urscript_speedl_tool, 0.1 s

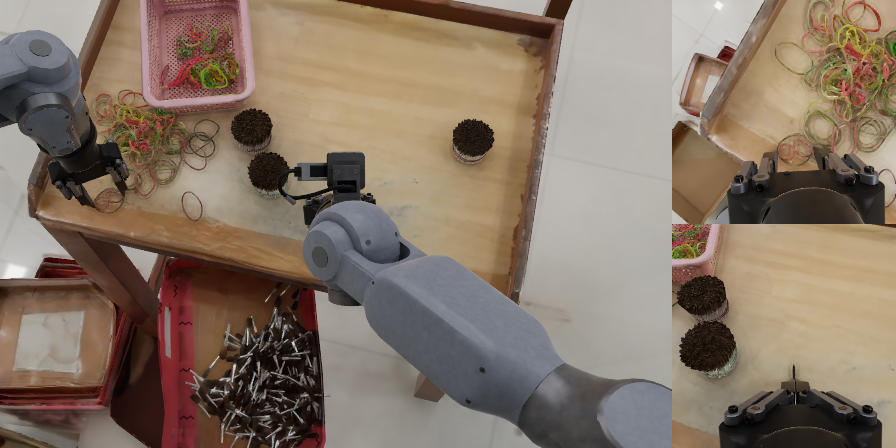R 1 996 465, -4 81 58, 100 0 8, 2. L -320 993 463, 0 100 0, 92 0 40, 42. Camera 1193, 0 92 39, 100 0 0

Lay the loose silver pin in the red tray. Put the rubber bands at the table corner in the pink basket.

speedl(in_tool([0.000, 0.000, 0.000, 0.00, 0.00, 0.00]), a=5) # right
rq_move(255) # right
speedl(in_tool([0.000, 0.000, 0.000, -0.04, -0.02, -0.05]), a=5) # left
rq_move(156) # left
